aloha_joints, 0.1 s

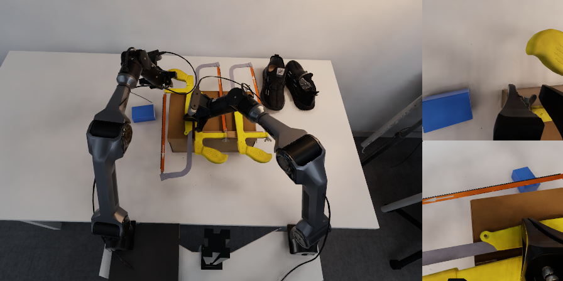R joints 34 116 -93 56 47 -82, 373 96 146, 10 75 -65, 99 -13 1, 0. L joints -10 126 -121 -14 67 -8, 529 188 135, 33 -26 -91, 4 -96 29, 35. Camera -105 16 886, 46 -1 -89, 2 -100 2
[-0.171, 2.199, -2.118, -0.241, 1.166, -0.131, 0.35, 0.587, 2.021, -1.624, 0.971, 0.813, -1.437, 0.00]

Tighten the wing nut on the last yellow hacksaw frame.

[-0.171, 2.199, -2.118, -0.241, 1.166, -0.134, 0.34, 0.587, 2.021, -1.624, 0.971, 0.813, -1.437, 0.00]
